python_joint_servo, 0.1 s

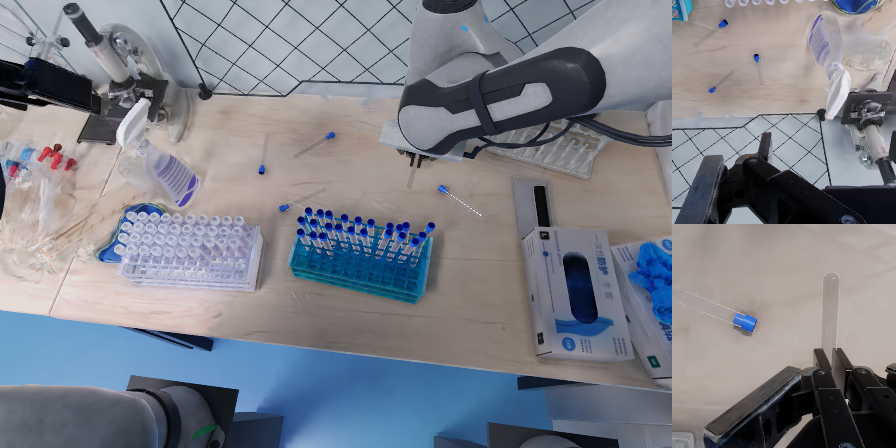R joints -12 33 36 -116 -30 138 54, 543 -74 52, -2 -1 -100, 19 98 -1, 11. L joints 5 -63 7 -160 2 125 9, 344 367 397, 47 0 -88, 0 100 0, 88. Camera 73 -2 718, 42 10 -90, 12 -99 -6
right.servo_j([-0.211, 0.581, 0.627, -2.017, -0.524, 2.416, 0.944])
right.gripper.move(0.011)
left.servo_j([0.091, -1.102, 0.119, -2.788, 0.030, 2.185, 0.157])
left.gripper.move(0.088)

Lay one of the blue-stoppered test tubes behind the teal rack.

right.servo_j([-0.230, 0.588, 0.640, -2.070, -0.584, 2.484, 0.794])
right.gripper.move(0.000)
